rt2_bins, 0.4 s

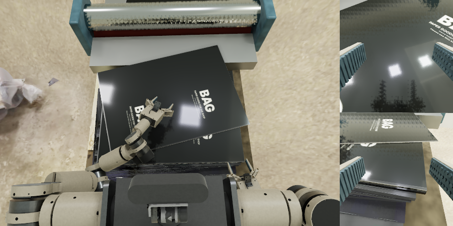R 193 -295 126, 90 16 -39, 18 -98 0, 75. L 489 24 141, 73 -38 -57, -47 -88 0, 76. Camera 15 -14 1183, 37 1 -93, -2 -100 -2

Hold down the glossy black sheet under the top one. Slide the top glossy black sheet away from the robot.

0 127 126 129 128 128 128 0 123 130 129 128 128 128 0
